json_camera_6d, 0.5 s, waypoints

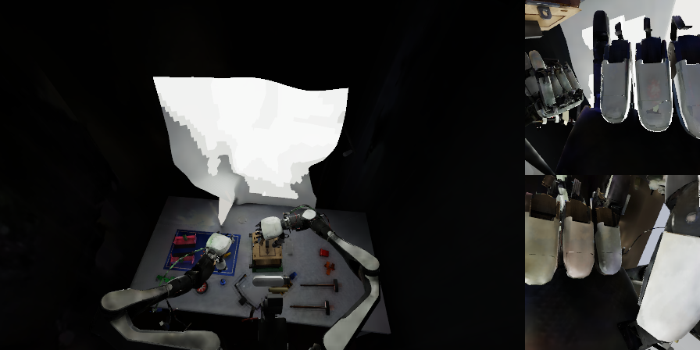R 24 319 1080, -18 97 18, 98 16 14, 40, tips 44 104 70, 46 38 77, 26 76 6, 41 75 -7, 54 72 -21. L -161 360 1073, 65 49 58, 21 -85 49, 94, tips 39 -131 70, 39 -9 76, 25 -71 7, 30 -78 -18, 50 -69 -22. Camera 1209, 1 -64 -77
{"right": {"position": [0.024, 0.319, 1.080], "rotation": [-0.104, -0.204, 0.973, 0.978, 0.157, 0.137], "gripper": 0.040, "thumb": [0.044, 0.104, 0.070], "index": [0.046, 0.038, 0.077], "middle": [0.026, 0.076, 0.006], "ring": [0.041, 0.075, -0.007], "little": [0.054, 0.072, -0.021]}, "left": {"position": [-0.161, 0.360, 1.073], "rotation": [-0.730, 0.197, 0.654, 0.209, -0.847, 0.488], "gripper": 0.094, "thumb": [0.039, -0.131, 0.070], "index": [0.039, -0.009, 0.076], "middle": [0.025, -0.071, 0.007], "ring": [0.030, -0.078, -0.018], "little": [0.050, -0.069, -0.022]}}

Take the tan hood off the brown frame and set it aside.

{"right": {"position": [0.024, 0.304, 1.093], "rotation": [-0.028, -0.194, 0.980, 0.999, -0.029, 0.023], "gripper": 0.037, "thumb": [0.043, 0.104, 0.070], "index": [0.046, 0.038, 0.077], "middle": [0.026, 0.076, 0.006], "ring": [0.041, 0.075, -0.007], "little": [0.054, 0.072, -0.021]}, "left": {"position": [-0.161, 0.360, 1.073], "rotation": [-0.730, 0.197, 0.654, 0.209, -0.847, 0.488], "gripper": 0.094, "thumb": [0.039, -0.131, 0.070], "index": [0.039, -0.009, 0.076], "middle": [0.025, -0.071, 0.007], "ring": [0.030, -0.078, -0.018], "little": [0.050, -0.069, -0.022]}}
